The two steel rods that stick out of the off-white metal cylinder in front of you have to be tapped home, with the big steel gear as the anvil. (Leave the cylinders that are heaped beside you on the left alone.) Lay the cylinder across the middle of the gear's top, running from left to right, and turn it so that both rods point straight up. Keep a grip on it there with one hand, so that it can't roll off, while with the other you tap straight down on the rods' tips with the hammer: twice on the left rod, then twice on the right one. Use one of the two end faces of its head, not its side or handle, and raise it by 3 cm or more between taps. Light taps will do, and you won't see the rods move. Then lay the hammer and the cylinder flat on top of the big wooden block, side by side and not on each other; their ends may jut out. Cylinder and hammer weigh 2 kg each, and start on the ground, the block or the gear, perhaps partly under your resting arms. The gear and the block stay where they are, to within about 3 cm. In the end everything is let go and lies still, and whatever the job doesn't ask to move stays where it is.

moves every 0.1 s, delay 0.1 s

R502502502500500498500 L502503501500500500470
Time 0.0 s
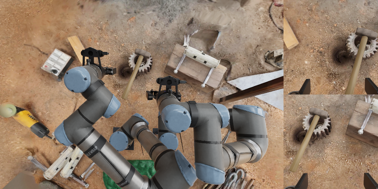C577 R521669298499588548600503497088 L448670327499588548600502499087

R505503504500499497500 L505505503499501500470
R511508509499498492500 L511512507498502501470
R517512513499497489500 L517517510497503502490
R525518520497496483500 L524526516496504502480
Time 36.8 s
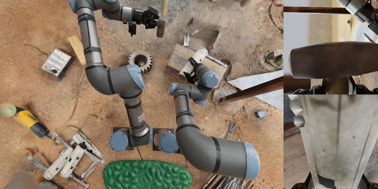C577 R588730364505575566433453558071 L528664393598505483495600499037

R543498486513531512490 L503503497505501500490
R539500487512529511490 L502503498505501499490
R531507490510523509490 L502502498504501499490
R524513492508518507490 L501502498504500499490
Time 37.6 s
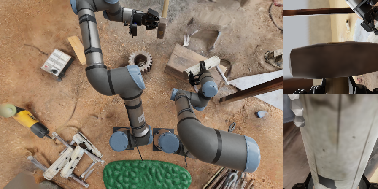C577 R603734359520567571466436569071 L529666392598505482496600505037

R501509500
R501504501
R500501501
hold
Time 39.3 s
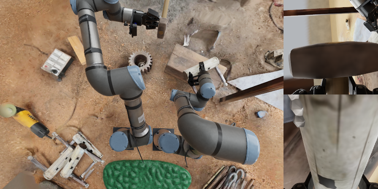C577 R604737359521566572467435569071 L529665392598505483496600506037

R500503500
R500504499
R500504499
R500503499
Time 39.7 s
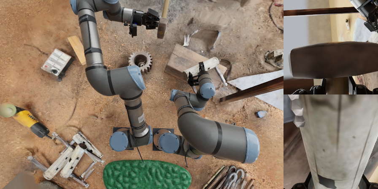C577 R604738359521566572467435569071 L529665392598505483496600506037

R500504499
R500504500
R500503500
R500504500
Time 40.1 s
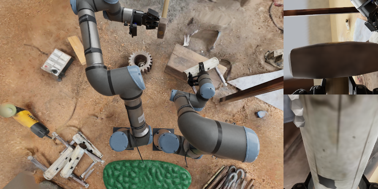C577 R604739359521566572467435569071 L529665392598505483496600506037

R500504500
R500503499
R500504499
R500505499
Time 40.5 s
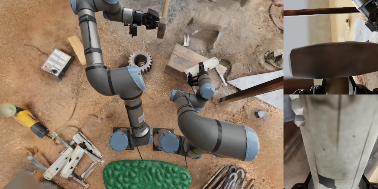C577 R604739359521565573467435568071 L529665392598505483496600506037

R500505499
R500505499
R500500500
R500500500500500500490
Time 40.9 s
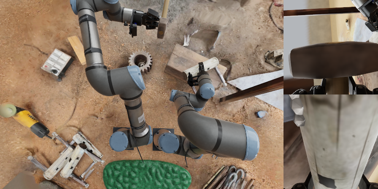C577 R604739359521565573467435568071 L529665392598505483496600506037

hold
R500500499
hold
R500500499500500500517
R500499499500500500518
R500499499500500500517
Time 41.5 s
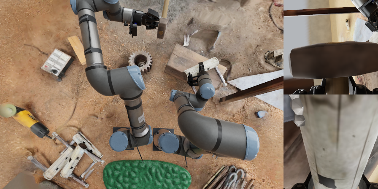C577 R604739359521565573467435568071 L529665392598505483496600506037

R499499498500500500517
R499498497500500500516
R499499496
R498495492
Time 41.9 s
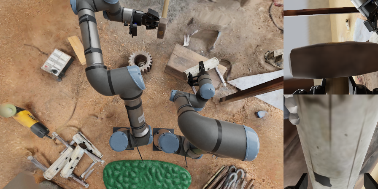C577 R604738359522564573467434568088 L529665392598505483496600506037

R496491488
R495483482
R493477477
R492467475
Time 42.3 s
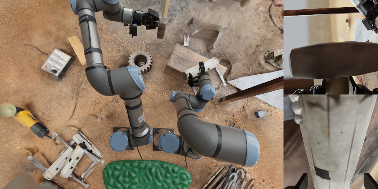C577 R603735357522564573467434567088 L529665392598505483496600506037

R492460474
R493453477
R494448481
R496454486
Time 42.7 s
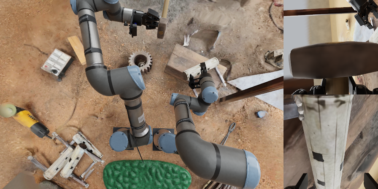C577 R601726351522564573467434568088 L529665392598505483496600506037

R497460490
R498474494
R499485496
R499493498
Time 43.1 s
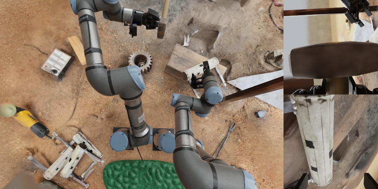C577 R600715348522564573467434568088 L529665392598505483496600506037

R499497499
R499500499
hold
hold
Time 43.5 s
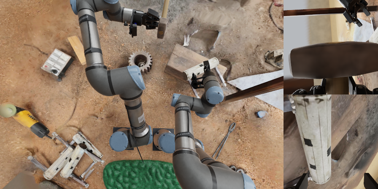C577 R600714348522565573467434568088 L529665392598505483496600506037

hold
hold
hold
hold
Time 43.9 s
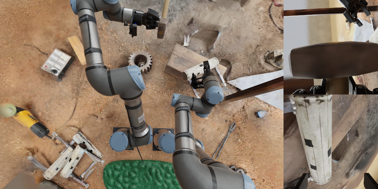C577 R600714348521565573467434568088 L529665392598505483496600506037

hold
R503499496 L504505499499501502490
R505499492 L507511498497502503490
R510497481500499501500 L516524496496505506490
R514496471 L524536493495507509490
R520494459501498502500 L535552490495510512490
R524493450502498502500 L542565488496511515490
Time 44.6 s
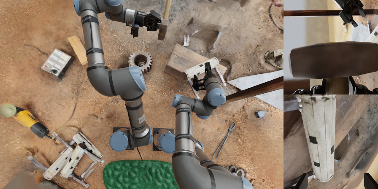C577 R602714344521565573467434568088 L532670392597509479492600503037

R526492443502498502500 L548574486498512516490
R527491440502498502500 L551580485501513518490
R527491438 L553583485504513518490
R527491438502499501500 L554585484506512518490
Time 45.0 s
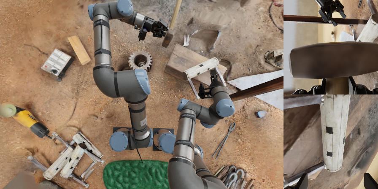C577 R608712332518564574467433566088 L543687389593521469479598503037

R525491439 L553584485509512518490
R524491441503500501500 L551584485511511517490
R521493448 L545578487514513518490
R518494455 L540573488515514518490
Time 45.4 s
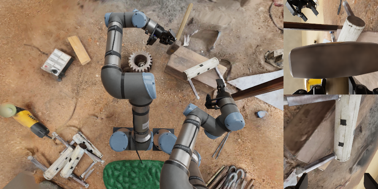C577 R615710317517563575467431565088 L555708385585537462465593512037

R513495467 L530564491516516520490
R508497477 L522556493516517521490
R505497486 L515546495517519523490
R503498493 L510537496517520524490
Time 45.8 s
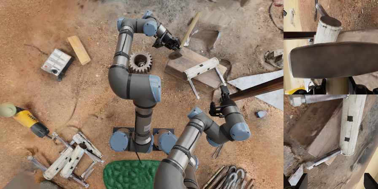C577 R618709308517563576468431564088 L563724382572555457454584529037

R502498496 L507529497518521524490
R501499498 L505524497519522523490
L504520497519523522490
L504517497520524521490
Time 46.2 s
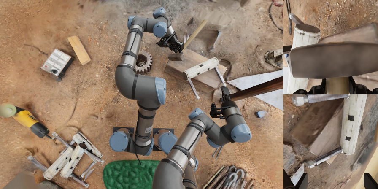C577 R619708307517562576468430564088 L565731380551573456445568549037

L503515497521524520490
L503514497522524519490
L503513497523524517490
L503511497523525516490
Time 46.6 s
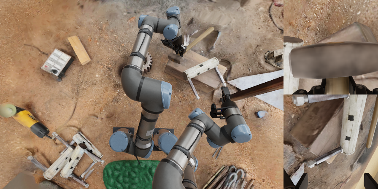C577 R619708307517562576468430564088 L566736379529587461447549570037

L503511496524525515490
L503512496525525514490
L502512496526524513490
L502512496527524511490
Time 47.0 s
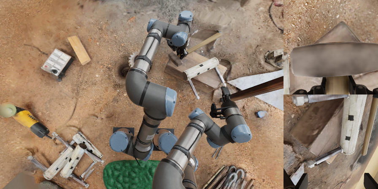C577 R619708307517562576468430564088 L566739378510596475459527587037

L502511497525522510490
L502510497523520508490
L502507498519516506490
L502505499515513505490
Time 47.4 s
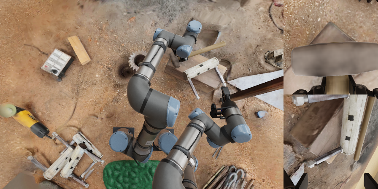C577 R619708307517562576468430564088 L567742377499600494475505597037

L501503500510509503490
L501502501506505502490
L500501501504503501490
hold
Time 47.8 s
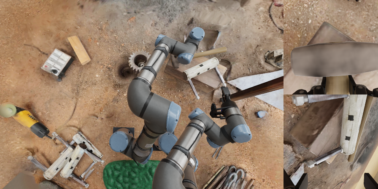C577 R619708307517562576468430564088 L567743377496600504483495598037

hold
hold
hold
hold
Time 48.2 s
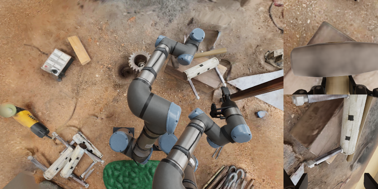C577 R619708307517562576468430564088 L567743376496600505484494599037

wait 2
L500500501
L500501501
hold
L500502502
L500503502
L500503502
L500504502
L500505501
L500505501
L500505501
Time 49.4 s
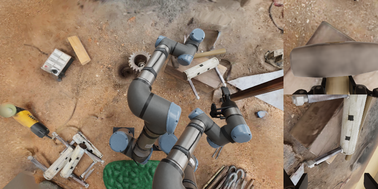C577 R619708307517562576468430564088 L567744377496600506484493598037

L499505501
L499505501
L499506501
L500500500
hold
L500499499
hold
L500499499500500500519
L500499500500500500519
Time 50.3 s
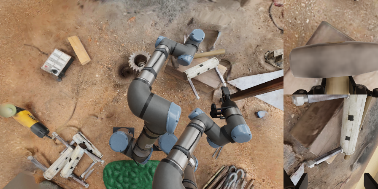C577 R619708307517562576468430564088 L567744377496600506484493598037

L500499500500500500519
L500499500500500500519
L501497500500500500518
L502498500500500500505
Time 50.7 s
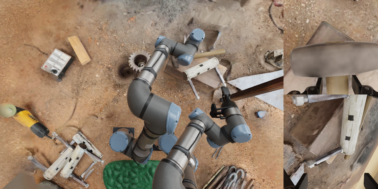C577 R619708307517562576468430564088 L567743377496600506484493598053

L504493500
L505488500
L506476499
L506466498
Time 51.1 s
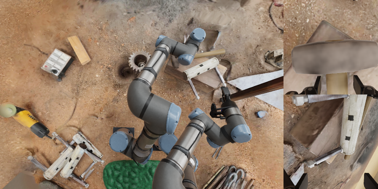C577 R619708307517562576468430564088 L568741377496600507484493598055

L505457497
L504450497
L503455497
L502462497
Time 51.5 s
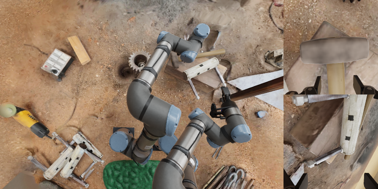C577 R619708307517562576468430564088 L569732376496600507484493598055

L502475498
L501485498
L501493499
L500497499
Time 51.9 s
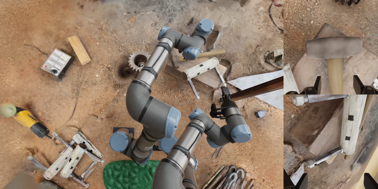C577 R619708307517562576468430564088 L570724376496600507484493598055

hold
hold
hold
hold
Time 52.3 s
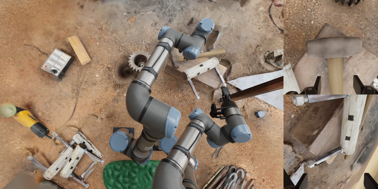C577 R619708307517562576468430564088 L570723376496600507484493598055

hold
hold
hold
hold
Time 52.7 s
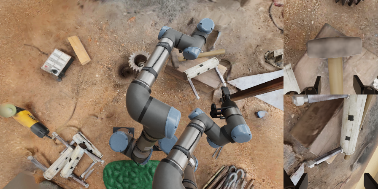C577 R619708307517562576468430564088 L570723376496600506484493598055

hold
hold
hold
hold
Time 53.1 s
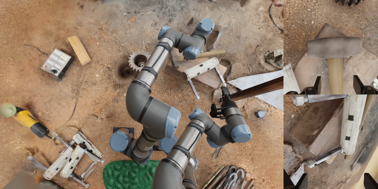C577 R619708307517562576468430564088 L570723376496600506484493598055

hold
hold
hold
hold
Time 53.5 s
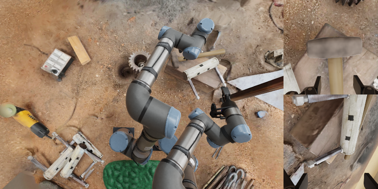C577 R619708307517562576468430564088 L570724376496600506484493598055

done
